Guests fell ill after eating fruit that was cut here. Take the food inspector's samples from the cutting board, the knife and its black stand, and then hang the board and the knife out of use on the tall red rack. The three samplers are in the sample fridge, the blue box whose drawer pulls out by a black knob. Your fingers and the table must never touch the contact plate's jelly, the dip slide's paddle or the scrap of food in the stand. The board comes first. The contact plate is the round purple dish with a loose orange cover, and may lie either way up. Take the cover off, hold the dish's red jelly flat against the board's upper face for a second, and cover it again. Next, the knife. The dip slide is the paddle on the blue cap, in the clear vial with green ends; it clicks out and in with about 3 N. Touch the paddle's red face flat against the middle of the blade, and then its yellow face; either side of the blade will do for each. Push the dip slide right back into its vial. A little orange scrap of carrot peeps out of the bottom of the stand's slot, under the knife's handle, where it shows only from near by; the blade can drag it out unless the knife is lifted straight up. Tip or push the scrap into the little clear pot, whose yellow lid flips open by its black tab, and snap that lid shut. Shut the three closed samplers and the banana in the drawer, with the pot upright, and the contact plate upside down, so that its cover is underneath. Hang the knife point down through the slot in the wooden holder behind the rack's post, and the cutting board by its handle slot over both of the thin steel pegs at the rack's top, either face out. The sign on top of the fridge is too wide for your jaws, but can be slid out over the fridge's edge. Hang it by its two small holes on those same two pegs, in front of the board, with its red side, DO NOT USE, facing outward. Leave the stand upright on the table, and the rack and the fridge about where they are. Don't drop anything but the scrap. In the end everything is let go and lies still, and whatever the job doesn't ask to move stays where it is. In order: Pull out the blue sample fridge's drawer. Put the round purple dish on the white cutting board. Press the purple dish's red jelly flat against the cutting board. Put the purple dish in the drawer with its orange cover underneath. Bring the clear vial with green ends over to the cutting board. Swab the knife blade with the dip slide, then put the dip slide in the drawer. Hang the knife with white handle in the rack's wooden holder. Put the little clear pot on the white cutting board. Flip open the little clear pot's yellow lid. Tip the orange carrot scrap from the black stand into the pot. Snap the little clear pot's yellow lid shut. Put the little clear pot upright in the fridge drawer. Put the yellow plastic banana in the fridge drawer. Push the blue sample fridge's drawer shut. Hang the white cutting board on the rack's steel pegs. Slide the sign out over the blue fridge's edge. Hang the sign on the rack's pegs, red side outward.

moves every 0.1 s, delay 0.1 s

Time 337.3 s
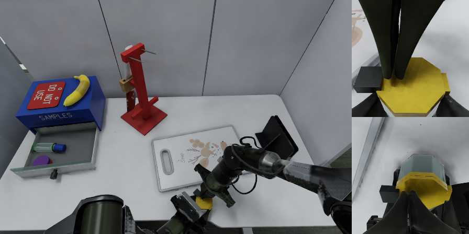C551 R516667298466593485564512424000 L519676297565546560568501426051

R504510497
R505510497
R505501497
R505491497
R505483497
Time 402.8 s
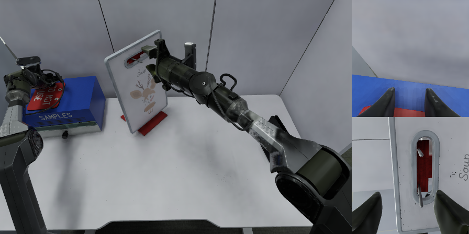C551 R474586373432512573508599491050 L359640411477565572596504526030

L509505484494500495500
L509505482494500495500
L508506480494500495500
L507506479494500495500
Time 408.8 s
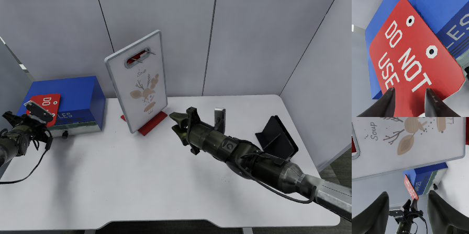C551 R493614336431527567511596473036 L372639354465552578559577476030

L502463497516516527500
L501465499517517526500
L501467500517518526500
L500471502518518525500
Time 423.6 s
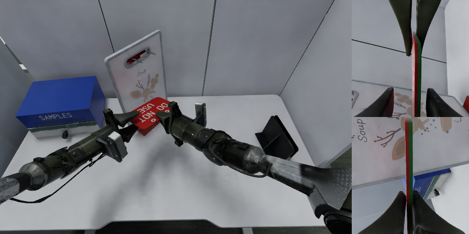C551 R482619345431527567512596473005 L467618342571510570511596476033

R504496502 L498500501
R503496502 L490499492
R502496501 L482499484
R501497500 L485499484
R501498500 L490499481
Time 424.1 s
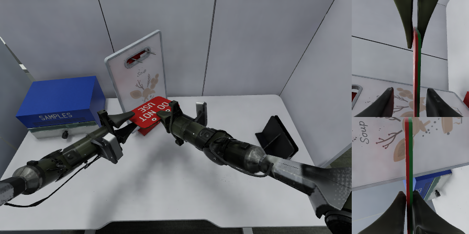C551 R482618346431527568511596474005 L463617339569509571511597476033

L493499480
L493499479
L499499482
L504499486499502500500
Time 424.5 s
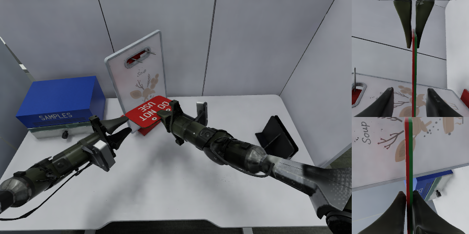C551 R482618346431526568511596474005 L461616334570509571511597477033

L506499489
L507501490
L507502490
L506503491
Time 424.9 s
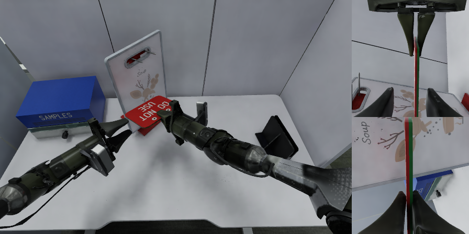C551 R482618346431526568511596474005 L462614331571508570511597478033

L506502492
L504503495
R500501500506497493495 L501503497
R500501500513495487495 L500504499
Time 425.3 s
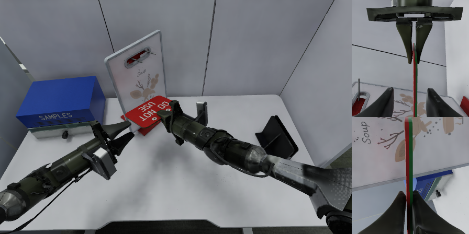C551 R483618346431527568512596474005 L464614329572508569511597477033

R500500500525491475495 L500504499
R499500500534488467495 L500504499
R499500500542485459495 L499504499
R499500500547484455495 L499503500
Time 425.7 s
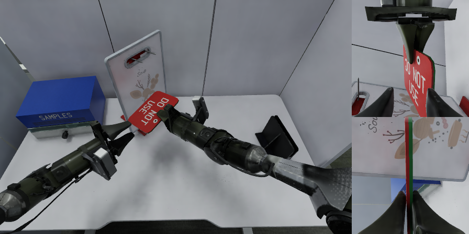C551 R483618346432527568543590508005 L464614329571509570511597477033

R499500500550483452495 L500502500
R499500500551483451495
R499500500550483452495
R499500500550483452495
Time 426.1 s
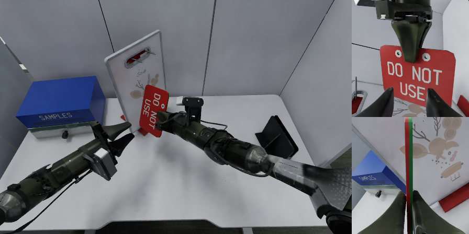C551 R483618346432528568573537558005 L464615329571510570511596476033

R499500500549483452495
R499500500550483452495
R500499500550483452495
R500500500550483452495
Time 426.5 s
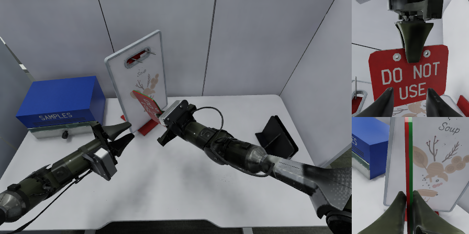C551 R482617346432527568562471573005 L464615329571510570511596476033

R500499501548483454495
R499499501547484455495
R499499500542485460495
R498498500539486463495
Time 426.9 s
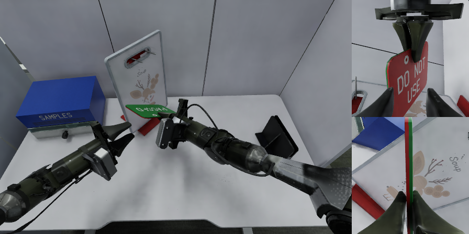C551 R482618345432527569510411545005 L464615329571510570511596476033

R498498500524491478495
R499498500513496489495
R499498501504499497495
R499498501
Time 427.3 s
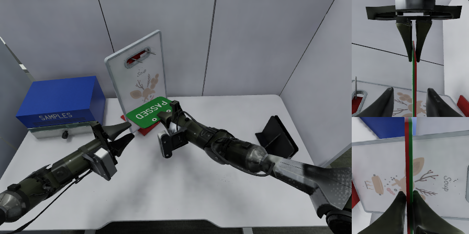C551 R482618345432527568488404526005 L464615329571510570511596476033

R499498500
R499498500
R499498500
R499498500
R499498500
R499498500
R499498500
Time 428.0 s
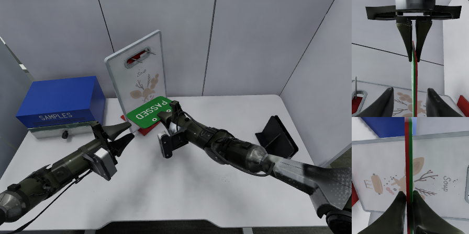C551 R482618345432527568488404526005 L464615329571510570511596476033

hold
hold
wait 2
L506501507500501499500
L511503513
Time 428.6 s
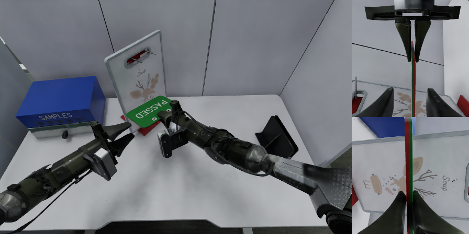C551 R482618345432526569488404526005 L464615329571510570511596476033

L513503517500502499500
L512501517
L510500514501501499500
L507499509
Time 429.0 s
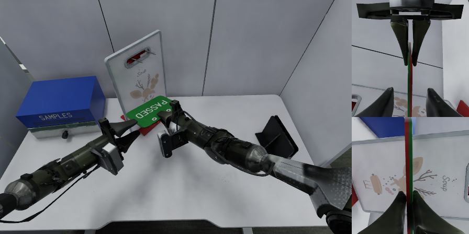C551 R482618345432526569488404526005 L468617333572510568511596474033

L506499508
L506498508
L507498509
L506499509
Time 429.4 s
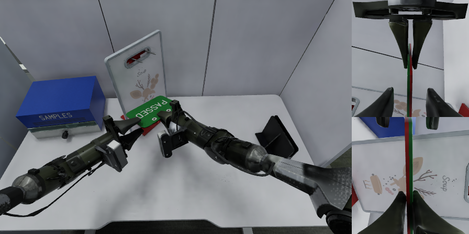C551 R482618345432526569488404526005 L470617335572509568512596475033

L506500510
L504501508
L502500506
L501500504
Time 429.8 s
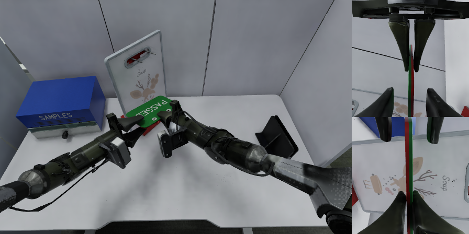C551 R482618345432526569488404526005 L472617337573509568512596475033

L501500503500501500467
L501500503500501500467
L500499502500500500481
L500499501
